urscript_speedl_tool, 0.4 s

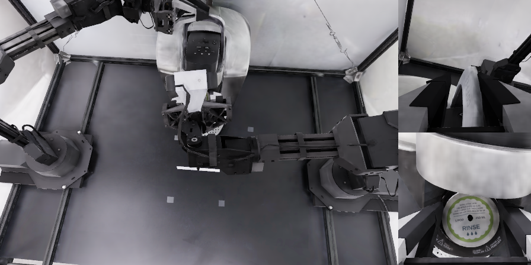R 2 499 284, 1 52 86, 99 -11 5, 49. L 10 385 431, 99 5 -11, -9 -29 -95, 24. Camera 786, 0 93 36, 100 0 0

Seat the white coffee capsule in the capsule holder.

speedl(in_tool([0.000, 0.001, 0.001, -0.02, -0.01, 0.00]), a=5) # right
rq_move(95) # right
speedl(in_tool([0.000, 0.000, 0.000, 0.00, 0.00, 0.00]), a=5) # left
rq_move(155) # left
